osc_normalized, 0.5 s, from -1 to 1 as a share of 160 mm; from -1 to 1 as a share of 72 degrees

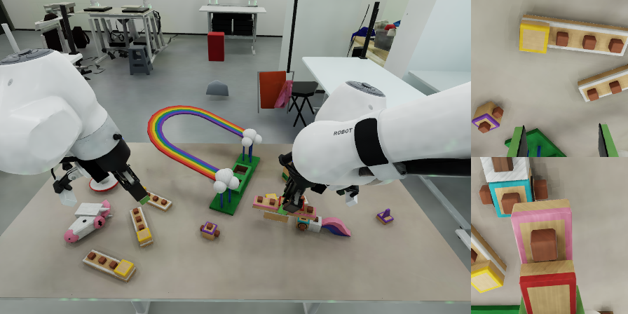R 363 -135 91, 6 25 -97, -97 25 0, 32. L 353 216 147, 17 -19 -97, 75 66 0, 53. Camera -69 1 584, 79 -2 -61, -1 -100 2

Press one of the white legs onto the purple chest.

[0.125, -0.213, -0.027, 0.001, 0.008, 0.007, 0.98, 0.000, 0.000, 0.000, 0.000, 0.000, 0.000, -0.29]
